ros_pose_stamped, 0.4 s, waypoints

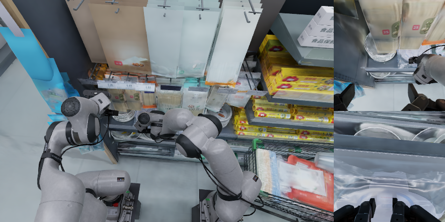R 535 191 24, 47 5 -88, -10 99 0, 29. L 349 367 394, 50 0 -87, 0 -100 0, 89. Camera -135 24 1196, 55 2 -83, 8 -100 3
right_pose: {position: {x: 0.5347, y: 0.1909, z: 0.0239}, orientation: {x: -0.049, y: 0.969, z: 0.015, w: 0.242}}
right_gripper: {position: 0.0295}
left_pose: {position: {x: 0.3490, y: 0.3669, z: 0.3938}, orientation: {x: 0.967, y: -0.001, z: 0.256, w: 0.000}}
left_gripper: {position: 0.0892}

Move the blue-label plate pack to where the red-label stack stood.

right_pose: {position: {x: 0.5466, y: 0.1886, z: 0.0313}, orientation: {x: -0.049, y: 0.970, z: 0.012, w: 0.238}}
right_gripper: {position: 0.0333}
